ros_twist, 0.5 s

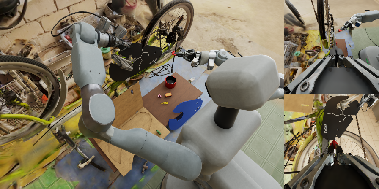R 483 -316 586, 79 62 0, 0 0 100, 7. L 566 -27 772, -2 -77 -64, -100 2 1, 3. Camera -18 423 1436, 41 -36 -84, -67 -74 0

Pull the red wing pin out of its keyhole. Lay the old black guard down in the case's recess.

right_twist: {linear: {x: 0.000, y: -0.003, z: -0.001}, angular: {x: 0.00, y: 0.00, z: 0.01}}
right_gripper: {position: 0.000}
left_twist: {linear: {x: 0.002, y: -0.004, z: 0.004}, angular: {x: 0.02, y: 0.00, z: 0.00}}
left_gripper: {position: 0.000}
